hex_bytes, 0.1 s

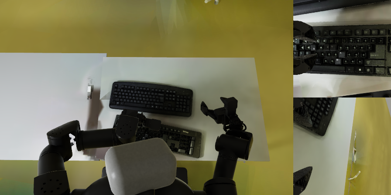R 323 1180 406, -21 59 78, 97 2 24, 92. L -71 1257 268, 0 100 0, -22 0 -97, 29. Camera 1301, -1 94 33, 100 1 0

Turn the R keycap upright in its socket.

8008008008008008000007F880680B7F98037FBADD
